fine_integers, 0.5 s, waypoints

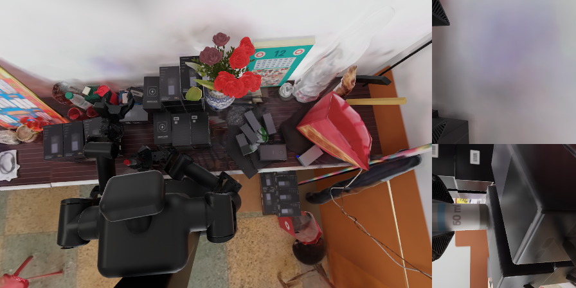R 218 226 160, -8 94 -33, -100 -9 -1, 33. L 587 229 255, 96 -13 -26, -14 -99 -1, 103. Camera 121 -226 1216, 15 -1 -99, -8 -100 0
21781,22564,15962,-15320,13973,10727,3338,58748,22921,25496,24289,-1748,18544,10300

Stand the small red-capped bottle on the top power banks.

21793,22564,15878,-15331,13976,10708,5604,58749,22922,25496,24289,-1747,18544,10300
